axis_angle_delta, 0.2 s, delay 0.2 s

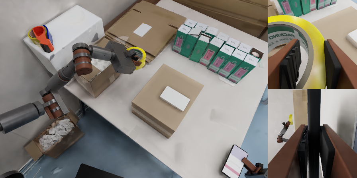R 376 -647 801, 56 83 0, 0 0 -100, 11. L 616 -25 1060, 51 -60 -62, -77 -64 0, 22. Camera 133 -151 1678, 47 14 -87, 29 -96 1

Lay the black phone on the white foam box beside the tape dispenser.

right position: -0.1 -0.1 1.8; rotation: -0.97 0.24 -0.01 0.2; gripper: 0.0
left position: -5.6 -10.7 -1.9; rotation: -0.01 0.00 -1.00 10.3; gripper: 0.0
